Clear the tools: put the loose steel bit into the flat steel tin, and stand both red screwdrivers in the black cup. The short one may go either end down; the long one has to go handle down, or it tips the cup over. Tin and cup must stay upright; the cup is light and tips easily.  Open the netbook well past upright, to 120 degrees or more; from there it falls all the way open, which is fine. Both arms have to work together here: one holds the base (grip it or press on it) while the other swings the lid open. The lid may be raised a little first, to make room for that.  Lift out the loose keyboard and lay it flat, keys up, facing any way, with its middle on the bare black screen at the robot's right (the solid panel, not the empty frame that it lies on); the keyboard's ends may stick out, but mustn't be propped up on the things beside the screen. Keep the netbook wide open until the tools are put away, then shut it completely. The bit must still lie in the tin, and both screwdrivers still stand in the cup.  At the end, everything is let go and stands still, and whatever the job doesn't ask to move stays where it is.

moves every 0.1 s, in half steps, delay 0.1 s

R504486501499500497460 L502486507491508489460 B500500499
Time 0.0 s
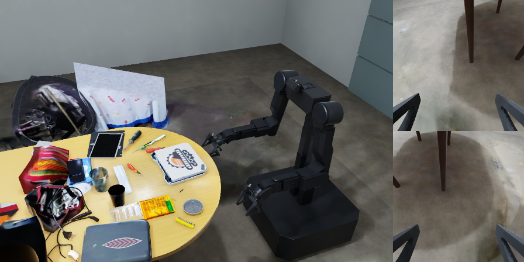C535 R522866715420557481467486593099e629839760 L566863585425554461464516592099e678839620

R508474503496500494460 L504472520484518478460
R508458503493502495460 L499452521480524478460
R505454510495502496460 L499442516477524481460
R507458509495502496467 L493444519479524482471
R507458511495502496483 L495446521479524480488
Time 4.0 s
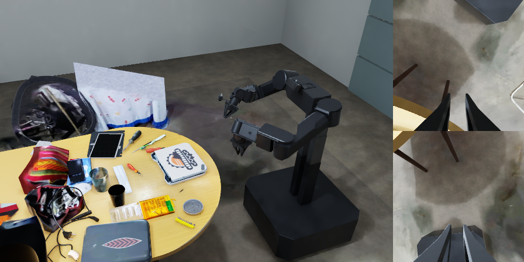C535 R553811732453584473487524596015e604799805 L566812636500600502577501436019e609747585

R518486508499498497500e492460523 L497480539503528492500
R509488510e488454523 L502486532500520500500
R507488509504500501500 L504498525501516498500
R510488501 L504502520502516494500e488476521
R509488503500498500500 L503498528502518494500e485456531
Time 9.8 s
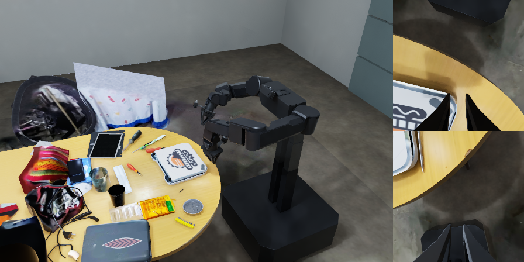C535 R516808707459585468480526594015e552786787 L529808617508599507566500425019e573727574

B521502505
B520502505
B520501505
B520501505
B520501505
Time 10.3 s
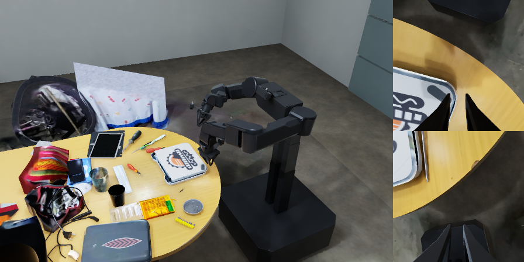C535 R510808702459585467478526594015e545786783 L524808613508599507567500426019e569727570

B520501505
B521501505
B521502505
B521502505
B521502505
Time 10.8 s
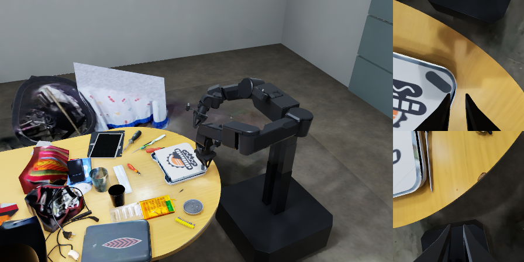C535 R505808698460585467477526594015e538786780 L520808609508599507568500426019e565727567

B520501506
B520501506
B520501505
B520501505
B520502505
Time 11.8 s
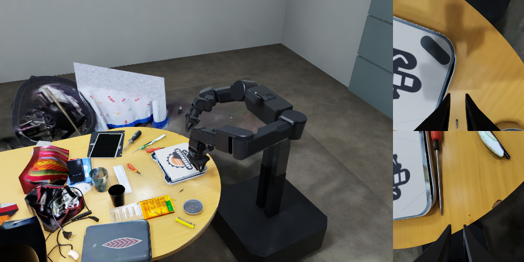C535 R493808689461585466475526593015e525786771 L511808600508599508570500428019e557727559

B520501505
B520501505
B520501505
B520501505
B521502505
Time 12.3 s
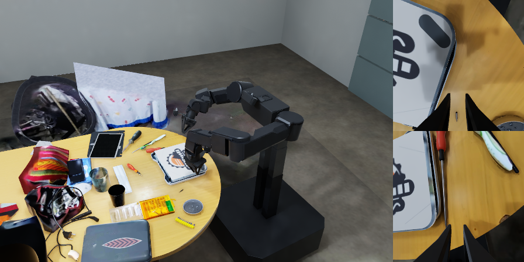C535 R488808684461585465474526593015e519786767 L507808596507599508571500429019e553727555

B521502505
B521502505
B521501505
B520501505
B520501505
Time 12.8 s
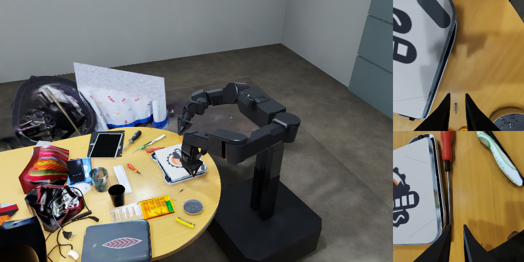C535 R483808680462585465472526593015e512786763 L502808592507599508572500430019e550727552

B520501505
B520501505
B521501505
B521502505
B521502505
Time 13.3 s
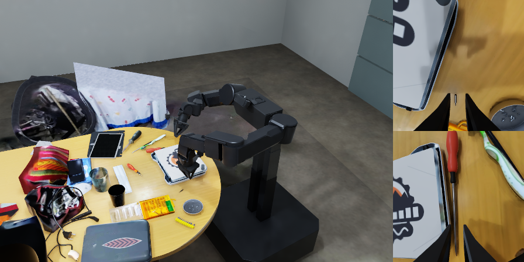C535 R477808675462585464471526592015e506786759 L498808587507599508572500431019e546727548

B521502505
B520501505
B520501505
B520501505
B520501505
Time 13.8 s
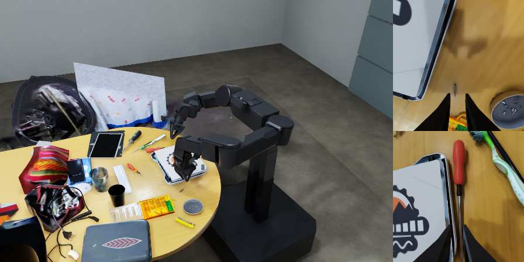C535 R472808670462585464470526592015e499786754 L494808583507599508573500432019e542727544

B516501504
B511501503
B506501501
hold
hold
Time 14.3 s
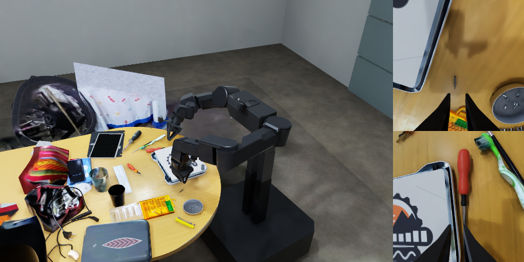C535 R468808667463585464469526592015e495786751 L491808580507599508574500433019e540727542

hold
L497504501
L496510500499502502500
L496516500e490484517
L499516502e489478522
L494508494494504499500
L488502500
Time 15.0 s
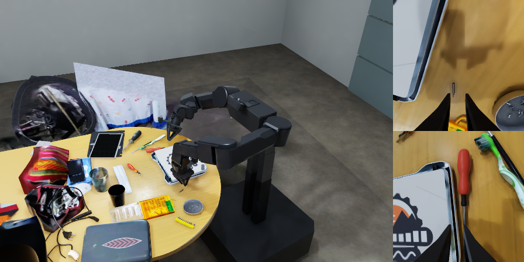C535 R468808667463585464469526592015e495786751 L492813580508599509573500431019e539726543

L490508501
L493510500
L491510499499502502500e489492514
L495516501e489496514
L498514499
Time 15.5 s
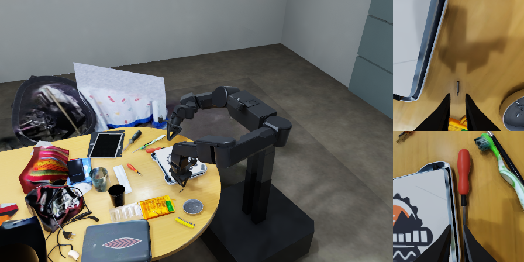C535 R468808667463585464469526592015e495786751 L490815580507599508571501430019e537725545

L492506502
L493508503
L495514501
L496518502
L497516501
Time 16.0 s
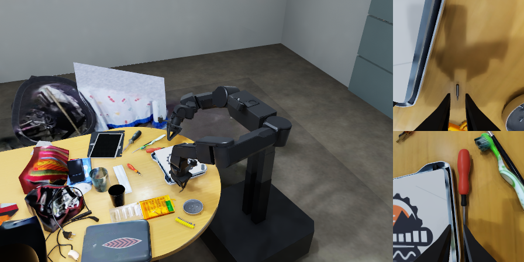C535 R468808667463585464469526592015e495786751 L490817580507599508571501430019e536726545

L496512502
L495512501
L496514500
L497514501
L497514501
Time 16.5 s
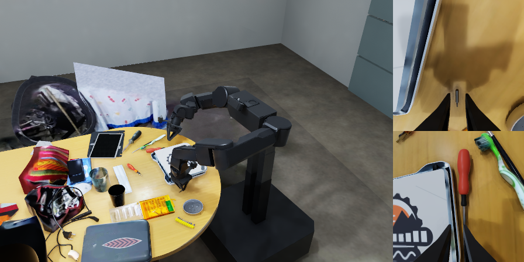C535 R468808667463585464469526592015e495786751 L490821580507599508571501430019e536729545

L496514502
L496514500
L495514501
L495516501
L500500500
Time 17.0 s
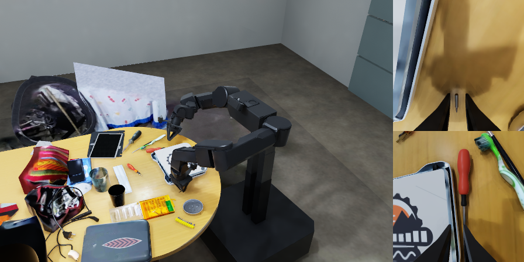C535 R468808667463585464469526592015e495786751 L490822580507599508571501430020e535730545

hold
L500500500
hold
L498500499500500500480
L498500499500500500480
L500500500500500500493
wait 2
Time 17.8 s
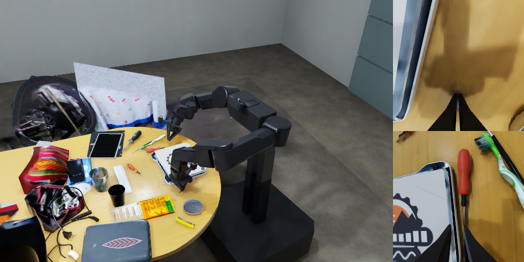C535 R468808667463585464469526592015e495786751 L490822580507599508571501430003e535729545

hold
L500486500
L500474500
L498448499
L496420500
L495442501
L496474507
L504498509
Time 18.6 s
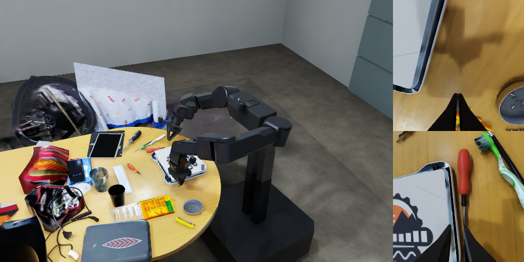C535 R468808667463585464469526592015e495786751 L489812579506600507572500431003e537722546

L505500508
L503500507
L503500507
L501498505
L501498505
hold
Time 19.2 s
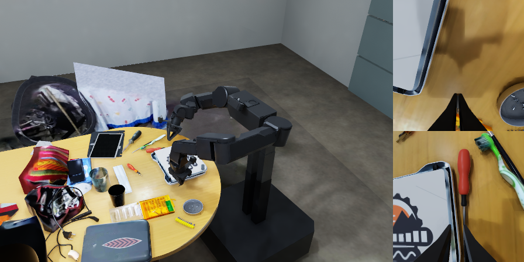C535 R468808667463585464469526592015e495786751 L489812580507600507572500430003e537722546

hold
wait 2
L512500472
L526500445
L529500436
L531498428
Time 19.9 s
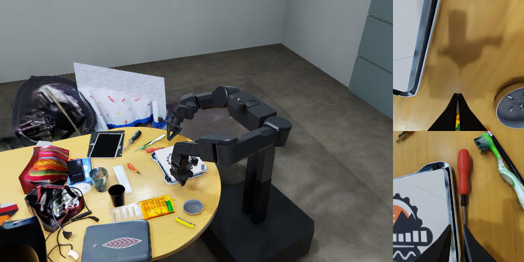C535 R468808667463585464469526592015e495786751 L492812576507599509571502429003e540722543

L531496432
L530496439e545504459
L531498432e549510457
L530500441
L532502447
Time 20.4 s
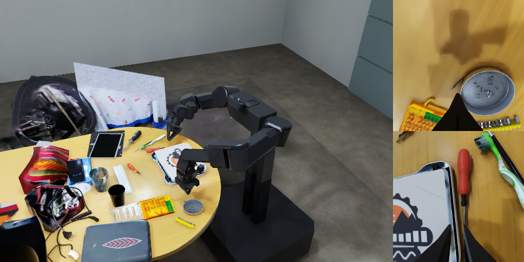C535 R468808667463585464469526592015e495786751 L499811561506599508571501429000e550722534

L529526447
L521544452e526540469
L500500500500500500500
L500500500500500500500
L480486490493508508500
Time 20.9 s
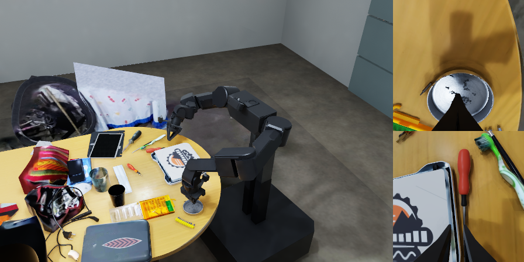C535 R468808667463585464469526592015e495786751 L504817553508599509572500430000e557726528

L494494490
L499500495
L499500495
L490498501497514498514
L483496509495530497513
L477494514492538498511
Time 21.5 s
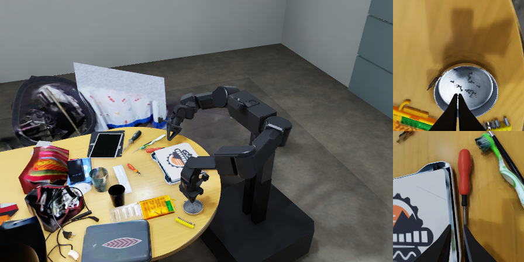C535 R468808667463585464469526592015e495786751 L502815553507600507565501424006e556725529

L476492516494538499500e475498518
L481496512493534496500e481508512
L481500524500534496500
L485502514498522499500
L488500509497516498500
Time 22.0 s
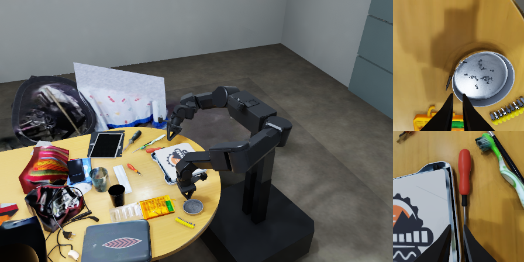C535 R468808667463585464469526592015e495786751 L497814558510599501536497407012e550723534

L487498502498520496500e493516500
L483496501495522497500e491520499
L485502510502510501500
L488502504500510500500
L483496509499516497500
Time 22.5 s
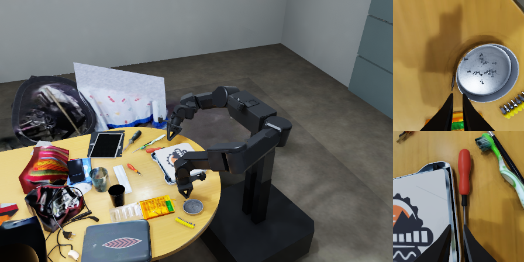C535 R468808667463585464469526592015e495786751 L496814560513599497521495402012e548725535

L480496507497518498500e488512504
L483498506496516500500e492514502
L490502506503506499500
L494500499
L491498495
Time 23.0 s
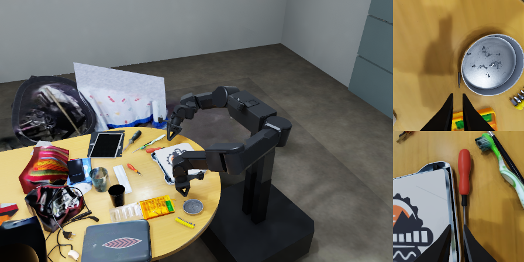C535 R468808667463585464469526592015e495786751 L494814562515599495508494401012e546726536

L492500498
L494500499
L494500499
hold
hold
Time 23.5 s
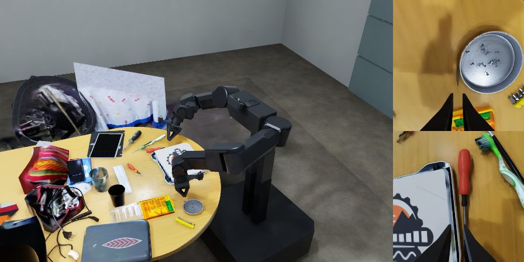C535 R468808667463585464469526592015e495786751 L493813561515599495509493401012e546726536

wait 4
L502504501
L502512501
L504516500
L504514500
L504512500
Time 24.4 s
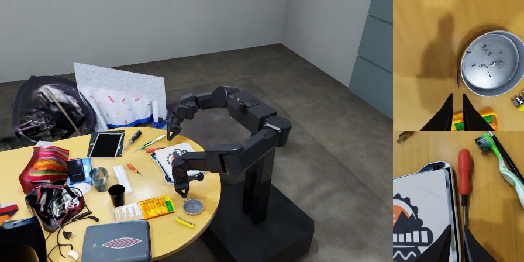C535 R468808667463585464469526592015e495786751 L493815561515599495509494401012e545728536

L505514499e503520490
L507516500e504522489
L511518504
L513512498
L511508497
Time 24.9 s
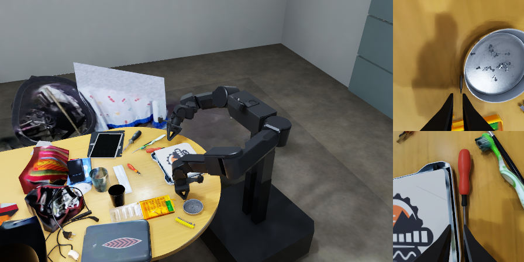C535 R468808667463585464469526592015e495786751 L493819562515599494508493401012e545731535

L511508497
L511510497
L509508496
L512506496
L509502496
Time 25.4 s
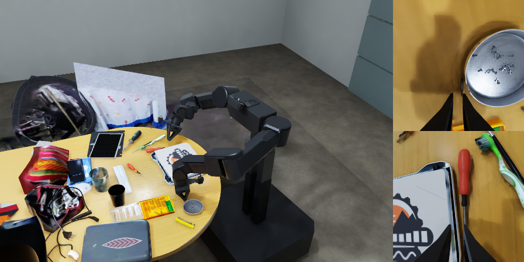C535 R468808667463585464469526592015e495786751 L493820562514599494509493401012e545732535

L509502496
L509502496
L510502494
L508500495
L505500496
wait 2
